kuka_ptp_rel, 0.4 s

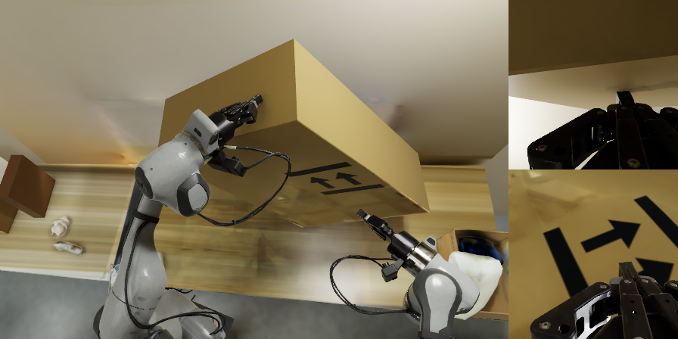R joints 10 -39 -7 -138 81 122 -18, 455 -110 598, 44 89 -15, -14 23 96, 0. L joints -18 -28 9 -96 -19 145 -12, 522 230 907, 92 -36 -18, 21 80 -56, 0. Camera 22 -5 1626, 40 21 -89, 37 -93 -6

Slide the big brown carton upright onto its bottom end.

R: PTP_REL {A1 -0.07, A2 -0.28, A3 1.33, A4 4.84, A5 -1.70, A6 0.92, A7 1.14}
R: GRIP(0.5)
L: PTP_REL {A1 -0.03, A2 0.97, A3 -0.63, A4 1.15, A5 0.70, A6 -0.26, A7 -0.49}
